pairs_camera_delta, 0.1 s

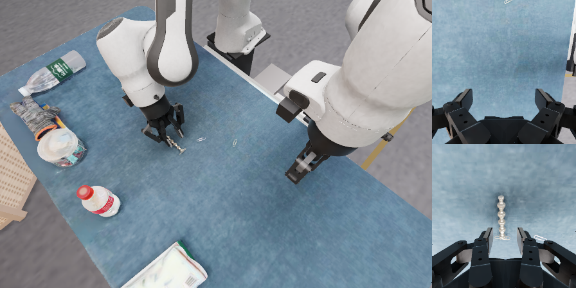R -128 -21 703, 27 65 71, 70 -64 32, 34. L 178 31 449, 4 42 91, 72 -64 27, 85. Camera 661, 0 -46 -89

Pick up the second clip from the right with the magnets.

R: position x=-2 y=+4 z=+3 rotation rx=-0.2 ry=-0.1 rz=+0.0 grip=-1 | L: position x=-1 y=-3 z=-4 rotation rx=-0.4 ry=-1.1 rz=+0.5 grip=-1
